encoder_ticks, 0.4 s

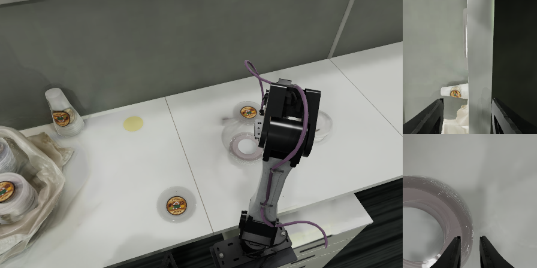R joints -33 103 61 -39 -3 -11, 290 -389 54, 16 -4 -99, -38 -92 -3, 16. L joints -125 158 56 -78 -70 -90, 48 6 0, 97 -26 0, 0 0 -100, 41. Camera -221 4 855, 60 -20 -78, -32 -95 0
1670,3221,2745,1604,2012,1928,16,625,3846,2682,1164,1254,1025,41

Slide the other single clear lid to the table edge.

1882,2960,2593,1549,2065,2153,75,627,3837,2679,1159,1257,1026,40
